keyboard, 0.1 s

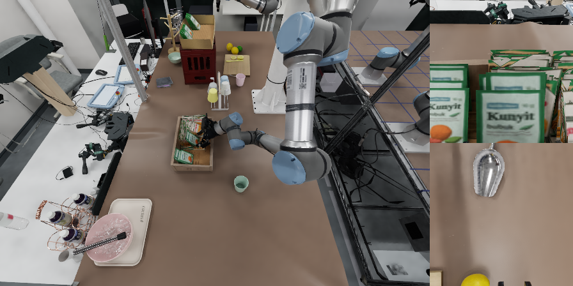R 22 678 1963, -3 100 8, 10 -8 99, 24. L -121 933 676, -75 66 2, 3 0 100, 88. Camera 1013, -1 82 57, 100 1 0

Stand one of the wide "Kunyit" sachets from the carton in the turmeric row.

R> r2 L> a1 f1
